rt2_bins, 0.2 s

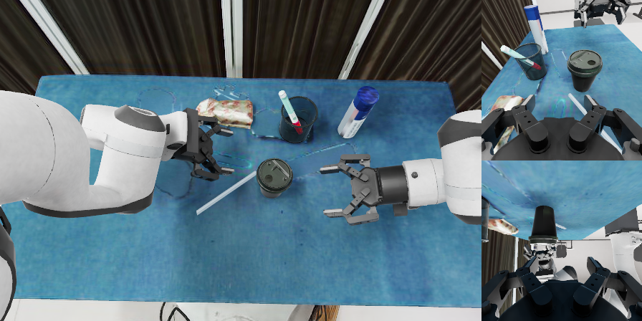R 452 -153 146, -9 93 -35, -100 -10 1, 85. L 540 62 98, 18 -79 -59, -98 -15 -11, 85. Camera 210 2 845, 38 4 -92, 11 -99 0

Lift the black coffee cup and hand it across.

0 128 128 128 128 128 128 1 99 116 109 95 136 128 0
